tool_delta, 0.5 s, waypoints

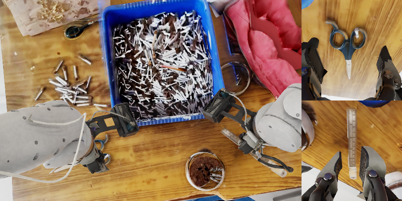R 219 903 207, -10 99 8, 62 0 78, 27. L -123 916 178, 16 99 7, 40 0 -92, 80. Camera 962, 0 95 31, 100 0 0

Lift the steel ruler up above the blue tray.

R500500500500500500501 L524525415502501487501
